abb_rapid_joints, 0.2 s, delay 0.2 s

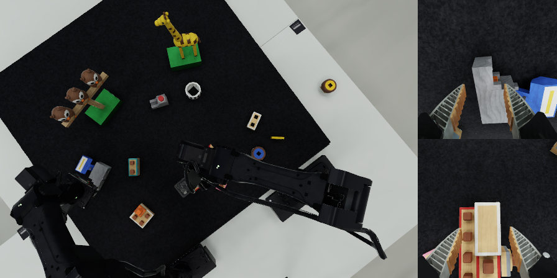R joints 41 104 70 -38 -26 -51, 251 40 106, -8 52 -85, 99 10 -4, 51. L joints 14 129 106 -67 1 -102, 425 359 62, 0 -1 -100, 91 41 -1, 41. Camera 294 -49 833, 5 -3 -100, -57 -82 0
T_ROB_R: MoveAbsJ [41.0,104.4,69.7,-37.7,-26.4,-51.1], vmax, fine, tool0;
T_ROB_R: g_MoveTo 51.2;
T_ROB_L: MoveAbsJ [13.6,128.9,105.7,-66.6,1.0,-101.7], vmax, fine, tool0;
T_ROB_L: g_MoveTo 40.5;

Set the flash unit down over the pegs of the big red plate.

T_ROB_R: g_MoveTo 51.4;
T_ROB_L: MoveAbsJ [14.7,128.9,104.0,-65.1,2.0,-104.3], vmax, fine, tool0;
T_ROB_L: g_MoveTo 40.1;
